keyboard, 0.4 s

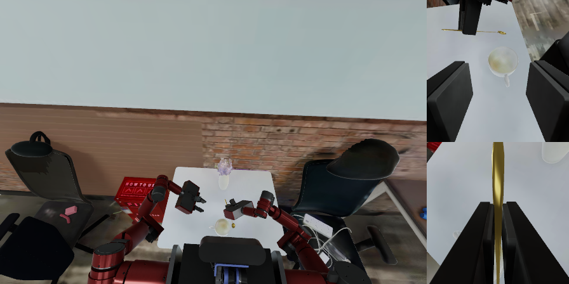R 105 1024 429, -47 77 43, 83 23 50, 5. L -52 933 399, 69 71 -16, -22 0 -98, 41. Camera 1213, 1 72 69, 100 -1 0

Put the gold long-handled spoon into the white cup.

R> a19 r2 s10 i3 q7 x5 L> x1
